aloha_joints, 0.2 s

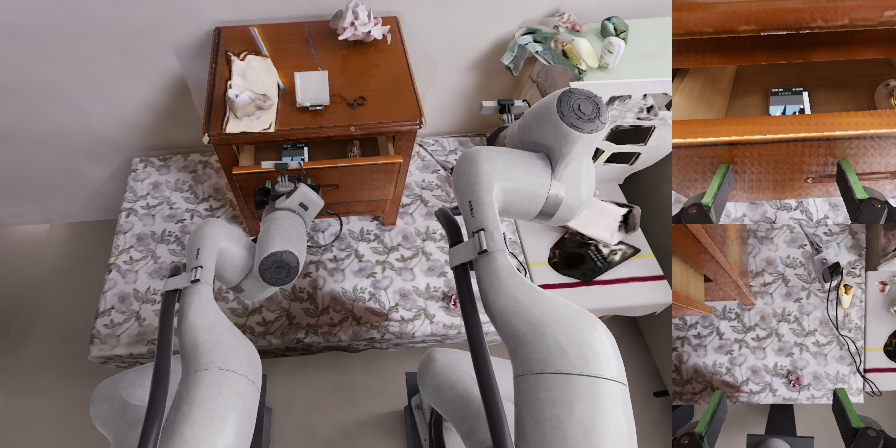R joints -12 -47 5 -137 9 110 -12, 387 -330 486, 35 4 -94, 6 -100 -2, 90. L joints 17 -49 -51 -162 7 177 -48, 455 86 386, 86 5 -50, 6 -100 -1, 91. Camera -104 -31 1187, 48 1 -87, -1 -100 -1
[0.302, -0.858, -0.888, -2.820, 0.128, 3.089, -0.836, 1.00, -0.216, -0.818, 0.079, -2.396, 0.161, 1.928, -0.206, 1.00]

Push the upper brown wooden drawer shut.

[0.549, -0.801, -1.030, -2.749, 0.147, 3.232, -0.869, 1.00, -0.215, -0.850, 0.077, -2.431, 0.155, 1.957, -0.221, 1.00]
